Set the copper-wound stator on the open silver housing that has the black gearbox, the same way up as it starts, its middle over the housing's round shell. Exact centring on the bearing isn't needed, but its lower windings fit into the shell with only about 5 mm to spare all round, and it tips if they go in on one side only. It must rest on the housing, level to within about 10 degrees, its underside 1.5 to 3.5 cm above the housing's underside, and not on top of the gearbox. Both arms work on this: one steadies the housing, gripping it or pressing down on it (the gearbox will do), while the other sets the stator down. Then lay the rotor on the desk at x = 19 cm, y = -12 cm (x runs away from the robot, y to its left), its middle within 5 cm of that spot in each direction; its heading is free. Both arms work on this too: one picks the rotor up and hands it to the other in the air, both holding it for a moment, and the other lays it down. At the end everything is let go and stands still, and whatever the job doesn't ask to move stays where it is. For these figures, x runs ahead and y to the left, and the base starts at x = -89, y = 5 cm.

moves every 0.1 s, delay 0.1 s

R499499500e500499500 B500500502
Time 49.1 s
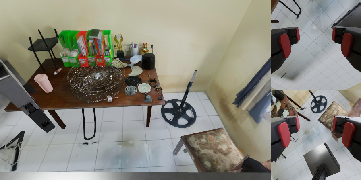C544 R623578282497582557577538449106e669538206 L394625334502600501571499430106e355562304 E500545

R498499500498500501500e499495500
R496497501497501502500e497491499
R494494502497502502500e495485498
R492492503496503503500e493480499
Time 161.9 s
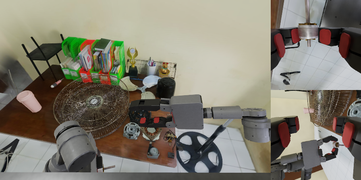C544 R501631342409535522534594492106e656563288 L452690291498600498519498402021e427628256 E500545

R500507500 L523466519498518497490
R500507499 L522467521499519497490e485474565
R500508500 L518470522499518495490e486477556
R501508500 L516470522500518494490
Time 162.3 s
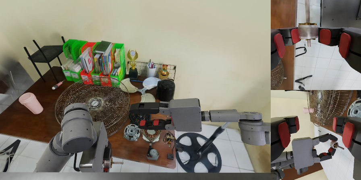C544 R503640343409535522533594491106e657571288 L464686300503600496492496400021e425626275 E500545

R500506500 L514471523501517492490
R500503500 L512473524502515489490e480485531
L510474524502514489490e470485531
L507474524502515489490
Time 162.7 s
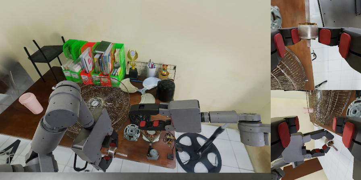C544 R503641343409535522534594491106e657572288 L469674310514599495468500405021e420618289 E500545

L508473525503515489490
L508473525503515489490e468481525
L504485514501508493490e475487517
L500496504
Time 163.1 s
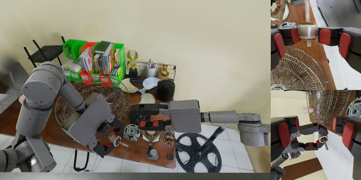C544 R503641343409535522534594491106e657572288 L472663321529596495450511414021e409611298 E500545

hold
hold
hold
hold
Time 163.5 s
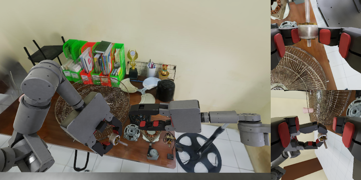C544 R503641343409535522534594491106e656571289 L471664320529596494450509414021e407611298 E500545

hold
R499490497501495494500 L508488508502502494490
R499480494502491487500 L516477516504503487490
R498472495503490485500 L518473519504503484490e471497503
R498472495503490485500 L518473519504503484490e469497502
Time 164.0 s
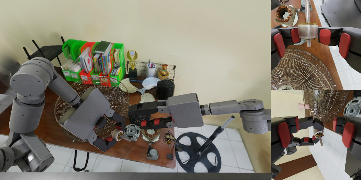C544 R502637341412545514545589496106e650553294 L476658324541591496449519416021e404611298 E500545

R498474494503490485500e445408504 L518473520505504485490
R498474494503489485500e435413495 L518473520505503485490
R497472495503490485500 L518473519504503484490
R497474492502490484500 L518473518504504484490
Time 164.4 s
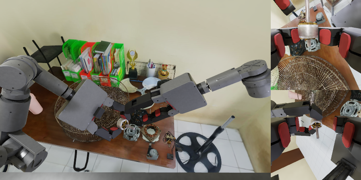C544 R502626339423564504564576508106e629519296 L484646333561579499451537421021e395611298 E500545

R498486494501494491500 L510485510502502491490
R499497497501498498500 L503496502
R501501500e496497499
Re496497499
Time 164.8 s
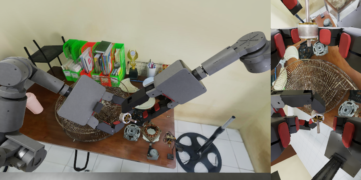C544 R501621337430572500571569514106e615507291 L487641337569573499453544423021e393612296 E500545

hold
hold
hold
hold
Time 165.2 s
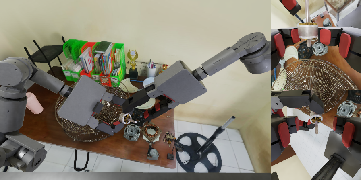C544 R502622337431572500571569513106e615507292 L487641337569573499453543423021e393613296 E500545

R496504501
R492508502
R491510503
R491510502e484502505
R494506501e485499502
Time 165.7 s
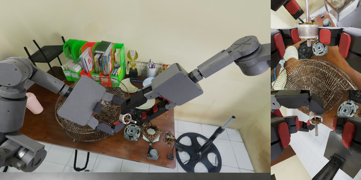C544 R499625338431572500571569514106e613508293 L487641337569573499453543423021e393613296 E500545

R495504501
R494506501
R493507501
R493506501
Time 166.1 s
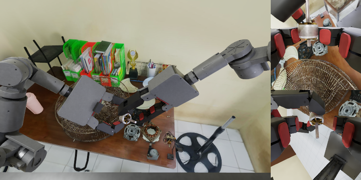C544 R496627338431572500571569514106e609509294 L487641337569573499453543423021e393613296 E500545

R495506501
R495505501
R496504501
R497504500
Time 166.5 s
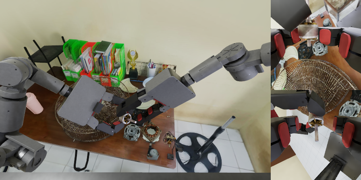C544 R494630339431572500571569514106e607510296 L487641337569573499453543423021e393613296 E500545

R497504500
R496503500
R497503500
R497503500
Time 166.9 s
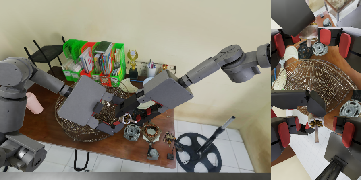C544 R493631339431572500571569514106e606511297 L487641337569573499453543423021e393613296 E500545

R497503500
R498502500
R498501500
R498502500
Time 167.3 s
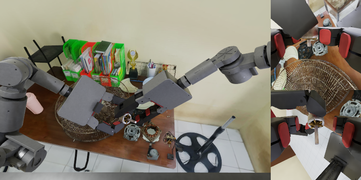C544 R492632339431572500571569514106e605512298 L487641337569573499453543423021e393613296 E500545

R498502500
R498501500
R499501500
R499502500
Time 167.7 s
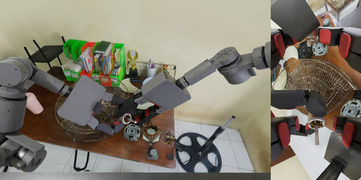C544 R491633339431572500571569514106e605513298 L487641337569573499453543423021e393613296 E500545

R498502500
R498502500
R498501501
R498501501
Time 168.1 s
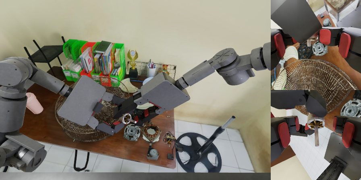C544 R490634339431572500571569514106e605513298 L487641337569573499453543423021e393613296 E500545

R499502500
hold
R499500500500499501460
R499500500500499501460
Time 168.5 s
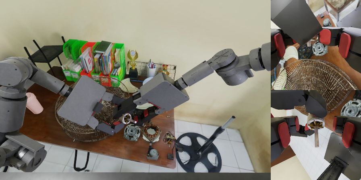C544 R490634339431572500571569514086e604514299 L487641337569573499453543423021e393613296 E500545

R500501500499500500460e496498499
R500500500500500500460e496498499
R499499498500500500462
R500499500500500500477
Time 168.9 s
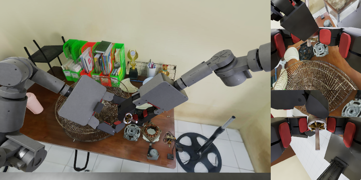C544 R489634339430572499571569514035e603514299 L489640337570572499453544424021e394613296 E500545

R500500501499500500479
R500500500500500500479
R500500499500500500479
hold
